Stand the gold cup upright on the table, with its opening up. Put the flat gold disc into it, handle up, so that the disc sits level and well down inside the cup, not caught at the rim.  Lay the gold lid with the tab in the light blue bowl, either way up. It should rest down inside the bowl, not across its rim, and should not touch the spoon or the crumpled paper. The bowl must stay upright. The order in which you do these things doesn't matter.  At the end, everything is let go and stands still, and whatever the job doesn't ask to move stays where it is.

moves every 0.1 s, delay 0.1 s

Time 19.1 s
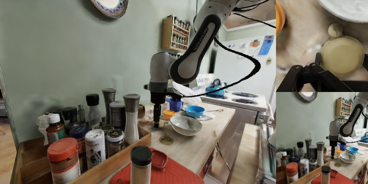C512 R526573378500600498477498403075e608426363

R508449519500504500490
R523452526501508500490
R541465530501510500490
R553477530501511500490
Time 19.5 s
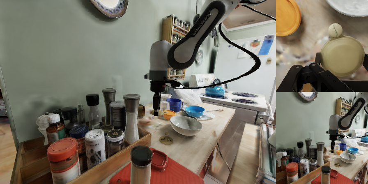C512 R527558383500600498472498404075e616420359

R561488529501512500490
R564493528501513500490
R563496528501513501490
R561497528502513502490
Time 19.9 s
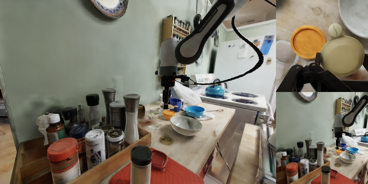C512 R543554393502600497461498408075e626415356

R559498528503512502490
R558499528503512503490
R556500528503512503490
R554500528503512503490
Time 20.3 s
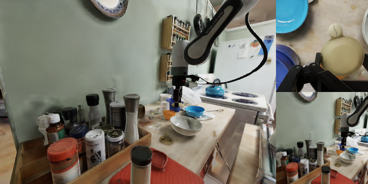C512 R561555401502600496449498414075e634412353

R553500527503512503490
R551501527503511503490
R548502526503511503490
R546503525503510502490
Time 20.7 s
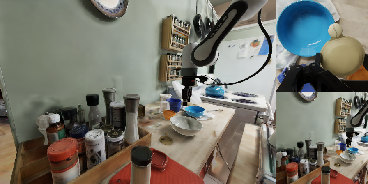C512 R576556408502600496440498420075e639411351

R537507521503508502490
R529511518503507502490
R516509513503504502490
R507506509503502502490
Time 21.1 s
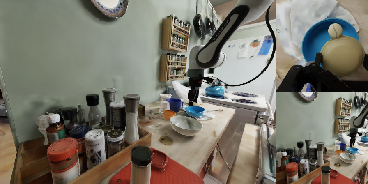C512 R590558414501600496433498426075e642411351

R500503507503501502490
R498502507
R498502507
R498502507
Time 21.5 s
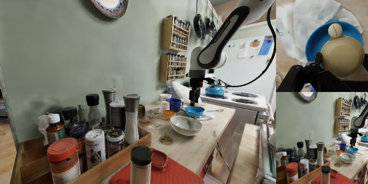C512 R591558415500600497432498427075e642411351

R499502505
R500502503
R499502502
R499502501
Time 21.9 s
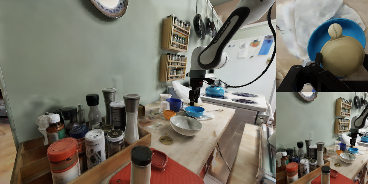C512 R591558416499600499431498427075e642411351

R499502500
hold
hold
hold
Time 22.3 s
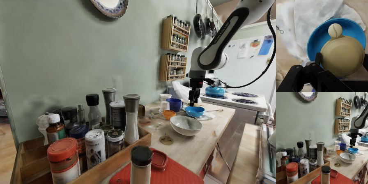C512 R591559416499600499431498427075e642411352

hold
hold
hold
hold
hold
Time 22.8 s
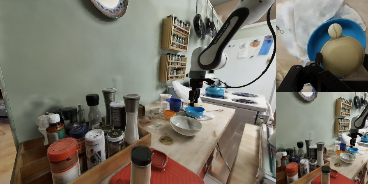C512 R591559416499600499432499427075e642411352

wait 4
R500510501
R500521501
R500529502
R501533501
R501525501
R501516501
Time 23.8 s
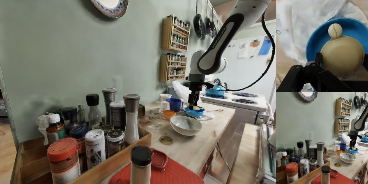C512 R591565416499600499432499427075e638412357

R500507502499500500514
R499502502500500500505
R499500501500500500506
hold
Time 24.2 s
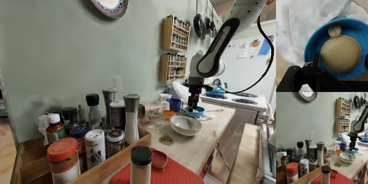C512 R591568417499600499432499427080e636413360

hold
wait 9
R500487500
R500474500
R495449499501499501500
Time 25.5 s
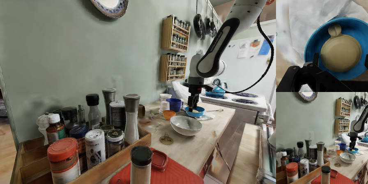C512 R591568417499600499432499427080e637413359

R491427497502498502500
R469424492506493506500
R449430486510488510500
R430454479512484513500
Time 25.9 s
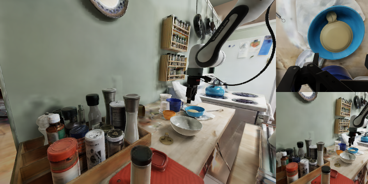C512 R587555419498600501433499426080e642411351

R420476476513482514500
R416496478515481514500
R416510481516481514500
R417519484516482513505
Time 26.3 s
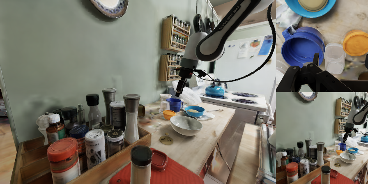C512 R564542414483597515448504415080e645410343

R429519488513487510505
R442516493510490508500e466514544
R455512499507493507500e473513537
R454509499507494507500e472514533
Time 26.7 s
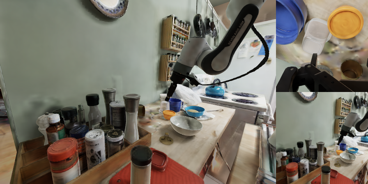C512 R545546409471592526462513409085e635412352

R454509499507494507500
R447511497509493507500
R449510497508493507500
R439513496511492507500
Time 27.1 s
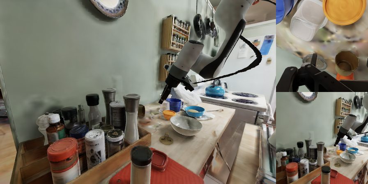C512 R534549408464588531468520407085e629415359

R430515497514491508500
R432518499513492507500
R436521499511493507500
R455517499506496504500
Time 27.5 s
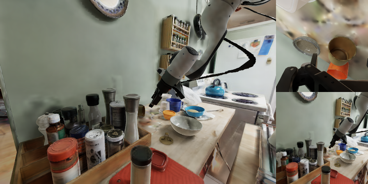C512 R517553406454580539476531408085e617421364

R472511500503498503500
R485504501
R491498501
R494496499
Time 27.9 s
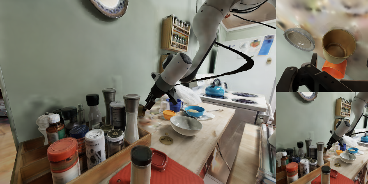C512 R510558406452578540478534408085e611426367

R495496499
R496497498
R497498498
R499499498
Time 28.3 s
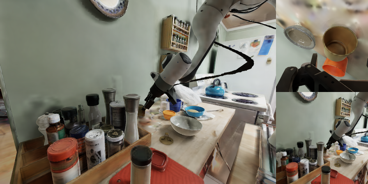C512 R508557406451577540478534409085e611426367

hold
hold
hold
hold
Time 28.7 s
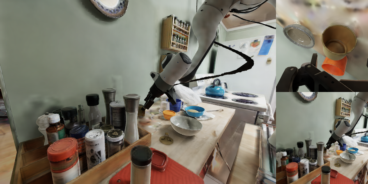C512 R508557406451577541477534409085e610426367

R495508505
R490517509
R483527514
R477536517
R477537516
R478534514
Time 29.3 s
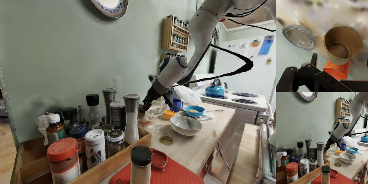C512 R505561409451576542477535409085e607430370

R484524510
R489514507
R494507504
R497503503
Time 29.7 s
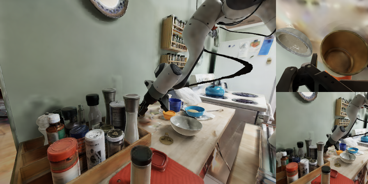C512 R501568412451577542477535409085e602436374

R499502501499499500460
R500502500499499499460
R501502499499499499460
R501502498499499499460
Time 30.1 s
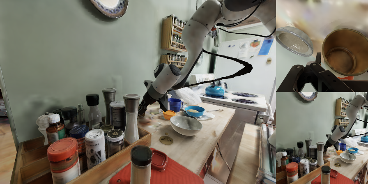C512 R500568413451576542477535409073e602437374

R501501498499499499460
R501501498499499499460
R501501498499499499460
R501501499
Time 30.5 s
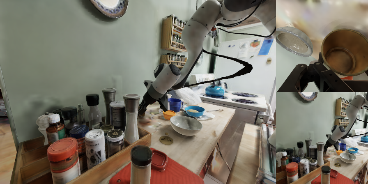C512 R500568413450577541478534409065e602437375

hold
hold
hold
hold
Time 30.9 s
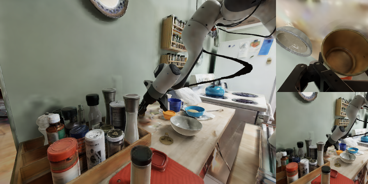C512 R500568412450577540478534408065e602437375

hold
hold
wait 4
R501497499493503499490
R501493499486506498490
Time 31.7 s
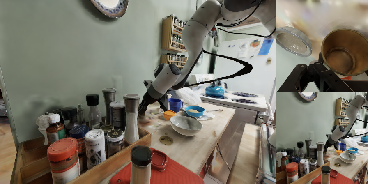C512 R500568412451578540478533408065e602437375

R503493494483508496490
R504490495482509496490
R506491491482510496490
R512491486480510495490
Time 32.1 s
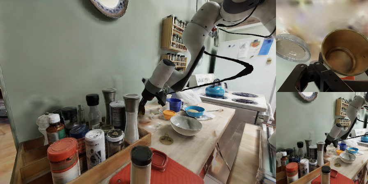C512 R499567412456585529470516406065e603437377

R521491478475513492490e538488526
R524492481480511491490
R529493474475513488490
R532496465470517484490
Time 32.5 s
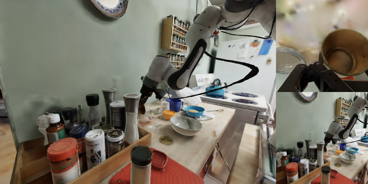C512 R500565409463592513458495409065e610436383

R533497456465520481490
R533498451463521478490
R531499451463522477490
R528500452464522474490
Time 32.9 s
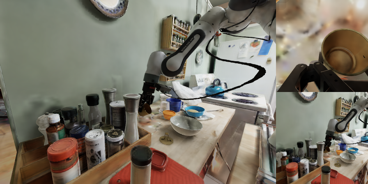C512 R509564399479597486437476427065e618436390

R526501452465522472490
R524501453466523468490
R522501454467523466490
R519502460470520466490
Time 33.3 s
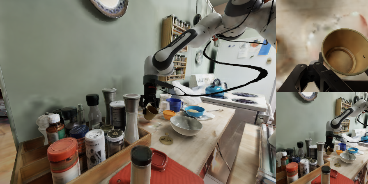C512 R517565388496589455416473453065e618442395

R516503466474517466490
R511507476480513470490e472538509
R507509484484510473490e472536505
R504509489491505480490
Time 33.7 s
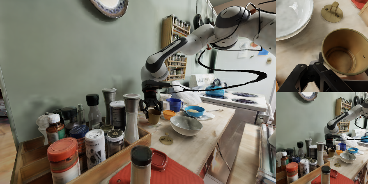C512 R522567380508573432404488475065e614452401

R503508492495502486490
R504505493498500490490
R506502494500499491490
R507501495501499492490
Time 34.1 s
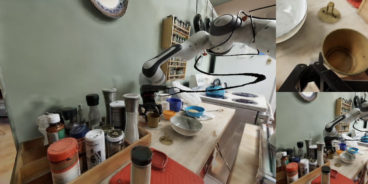C512 R521571379511567427402494479065e610459402

R507501495501499492490
R507501495501498493490
R507501495501498493490
R507501495501498493490
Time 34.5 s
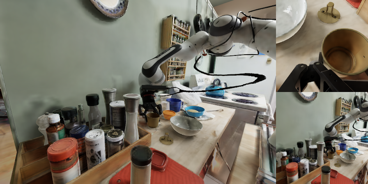C512 R521571379511567427402494480065e610459402

R507501495501498493490
R507501495501498494490
R506500496501499495490
R506500498501499497490
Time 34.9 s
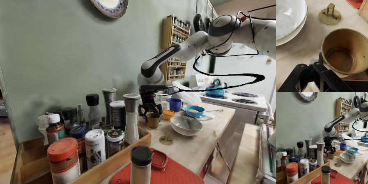C512 R521571378514567427402498479065e609460402

R505500500
R504500502
R504500502
R503500502
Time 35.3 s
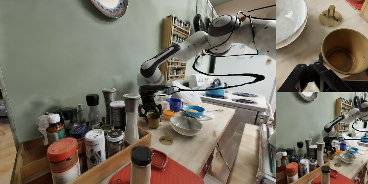C512 R522571377516566427402500479065e608460401

R503500502501500500522
R503500502501500500522
R503500502501500500522
R501499500500500500516
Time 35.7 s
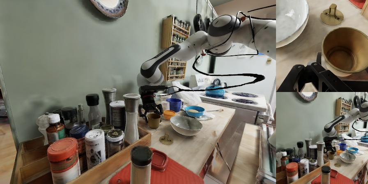C512 R522572378517567428402501478075e608460401

R499497498500500501508
R499496497
R499496497
R499496497
R499496498
